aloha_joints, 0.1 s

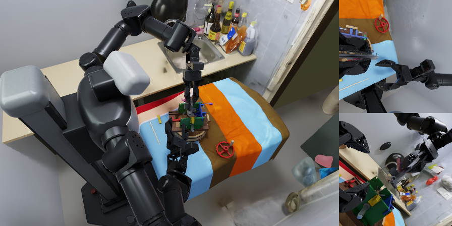R joints -42 -80 98 -135 -78 -28 14, 298 -35 241, 44 90 -2, 70 -36 -61, 75. L joints 71 138 87 -109 62 42 -58, 382 -14 322, -24 -56 -79, -95 31 6, 10. Camera 32 -555 1146, 23 53 -82, 92 -40 0
[1.247, 2.412, 1.514, -1.904, 1.074, 0.741, -1.017, 0.11, -0.741, -1.393, 1.706, -2.364, -1.365, -0.491, 0.245, 0.81]

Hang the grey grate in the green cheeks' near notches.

[1.133, 2.464, 1.469, -2.045, 1.028, 0.915, -0.976, 0.00, -0.832, -1.409, 1.666, -2.460, -1.534, -0.215, 0.196, 1.00]
